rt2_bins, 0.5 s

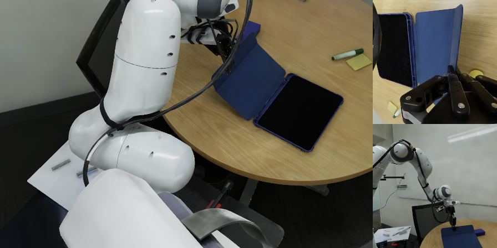R 565 95 76, 5 -43 -90, 0 90 -43, 4. Camera -333 -362 1120, 48 34 -81, 57 -82 0

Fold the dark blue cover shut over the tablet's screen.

0 128 93 158 174 128 129 255
